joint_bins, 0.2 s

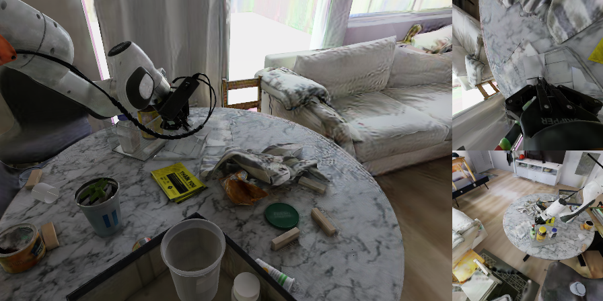R joints 12 55 -7 -75 -18 160 -62, 848 89 70, 50 -13 -86, -86 2 -50, 9. Camera 235 -514 571, 67 47 -58, 58 -81 1

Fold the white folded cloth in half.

129 123 127 118 127 125 128 1
